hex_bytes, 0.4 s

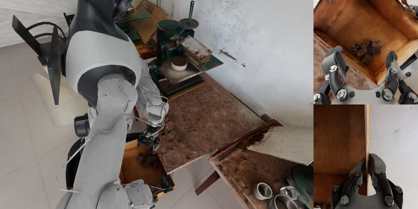R -21 897 128, 22 97 13, 39 4 -92, 5. L -55 797 346, -25 79 -57, -90 2 43, 86. Camera 822, 0 77 64, 100 0 0

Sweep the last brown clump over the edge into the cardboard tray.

800800800800800800FFF7F781280880580D804432
